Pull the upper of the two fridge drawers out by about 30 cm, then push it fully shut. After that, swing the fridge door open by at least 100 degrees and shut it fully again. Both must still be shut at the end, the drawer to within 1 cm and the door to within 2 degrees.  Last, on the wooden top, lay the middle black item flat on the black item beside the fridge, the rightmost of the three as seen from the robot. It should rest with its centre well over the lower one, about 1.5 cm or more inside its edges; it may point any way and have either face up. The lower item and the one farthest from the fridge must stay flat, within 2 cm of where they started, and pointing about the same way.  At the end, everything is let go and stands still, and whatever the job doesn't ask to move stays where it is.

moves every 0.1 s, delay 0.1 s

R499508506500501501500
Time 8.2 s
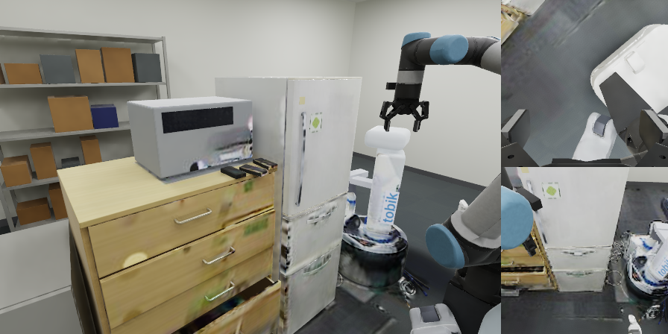C519 R630550487501600501599499487085

R498515511501503502500
R495533523502506504500
R494544531503508505500
R492562543503511507500
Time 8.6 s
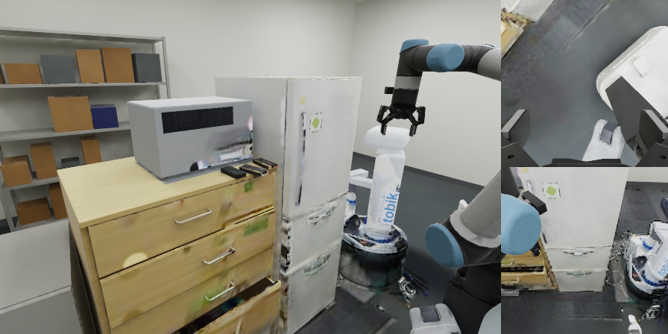C519 R629559494497600504598503481085

R491569549503512508500
R490576553503513509500
R490576552504513508500
R490577552504514508500
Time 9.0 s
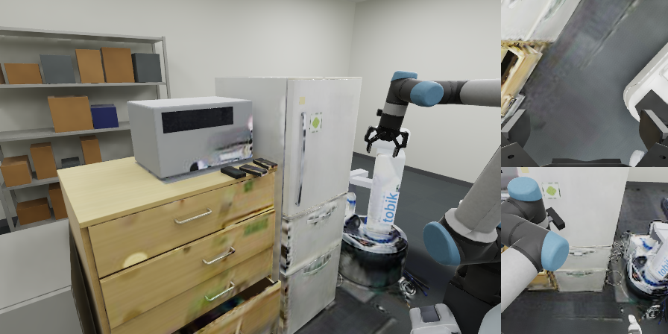C519 R625584512488599510593515467085

R490577552504514509500
R490577552503513509500
R490577552503513509500
R490577551503513508500
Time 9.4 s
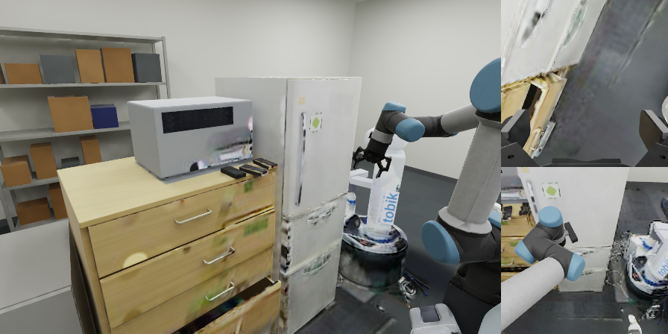C519 R621610532480596518585526453085

R491577551504514509500
R491577551504513509500
R491577551503514509500
R490577551503513509500
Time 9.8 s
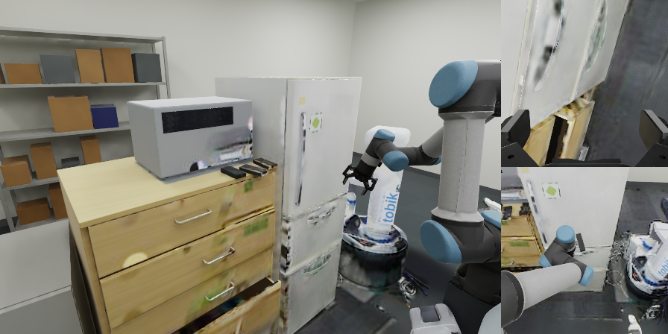C519 R618637551473592528572538442085

R491576551503513509500
R492567545503511508500
R493558539502510506500
R495541527502508504500
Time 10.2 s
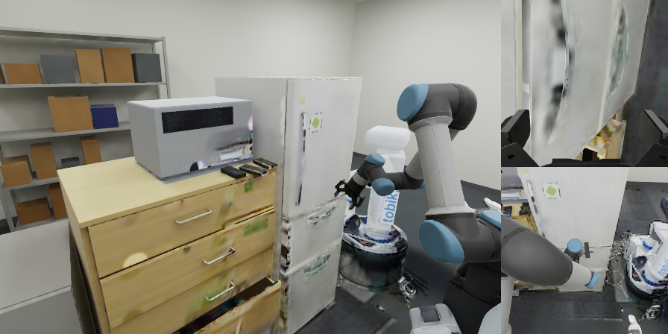C519 R615661568469588536559548435085

R496530518501505503500
R499514507500502502500
R499507502
R500502499
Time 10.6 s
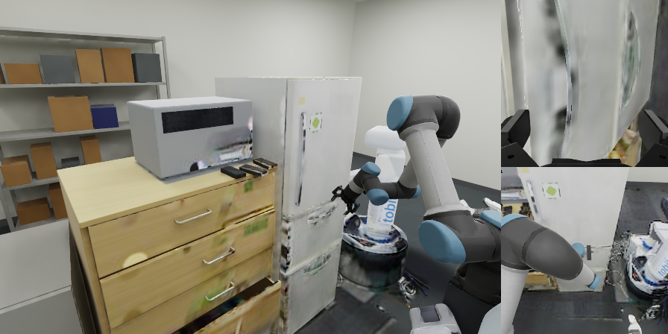C519 R614668573468587539555550433085

R500502499
R500502498
R500502498
R500502498
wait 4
R498510501
R496518503
R491535507
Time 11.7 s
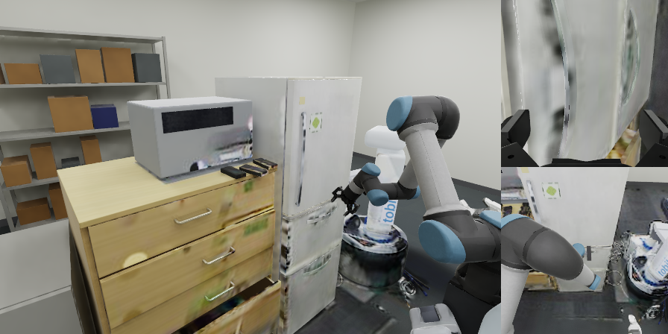C519 R613671573468587538555550432085

R489544510
R487546512
R488539512
R490527511
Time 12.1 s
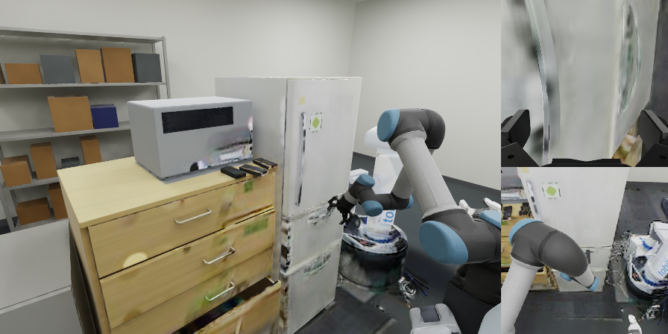C519 R609686577468587538554550432085

R492521510
R495510506
R497504504
R499499501
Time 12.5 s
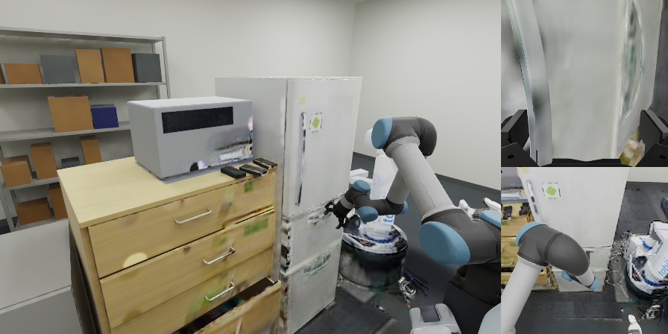C519 R607692579468587538554549432085

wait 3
R501499499
R503498497
R506498493
R508497492
R512498488
